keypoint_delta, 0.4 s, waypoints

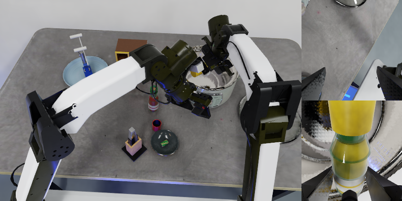R 250 586 601, 13 89 44, -50 -33 80, 42. L 142 517 335, 62 78 -13, 50 -51 -70, 66. Camera 726, 1 81 58, 100 -1 0

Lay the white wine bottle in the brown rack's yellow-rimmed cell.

R514476471437476562481497493 L438485528531448502525490468
